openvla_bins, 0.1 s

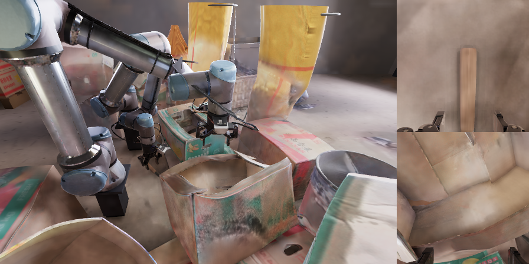R 67 48 759, -1 73 69, -100 -1 -1, 88. L -266 194 1128, 0 85 53, 73 -36 58, 60. Camera 803, 0 -85 -53

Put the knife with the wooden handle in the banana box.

128 128 128 128 128 128 255 128 130 129 128 128 128 175
